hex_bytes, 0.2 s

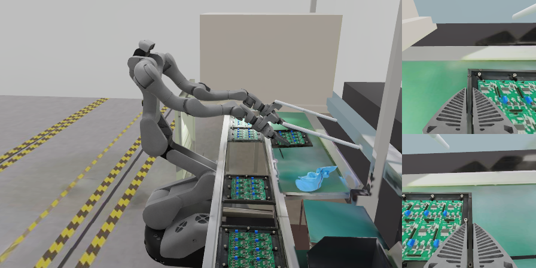R 514 774 1958, 82 56 -8, -10 1 -99, 10. L 597 764 2199, 83 55 -8, -11 1 -99, 10. Base. Camera 809, 0 34 94, 100 0 0

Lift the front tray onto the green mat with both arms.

7F080680D800800800FFF7E27FE812800800800FFF800800800
